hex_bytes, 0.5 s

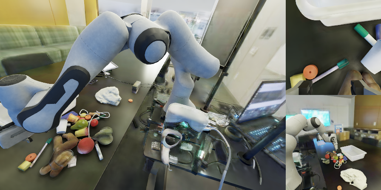R -400 486 333, -9 99 5, 48 0 88, 50. Camera 587, 8 54 84, 99 -14 0

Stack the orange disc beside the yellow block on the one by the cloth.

82D6EE8328008008005C8
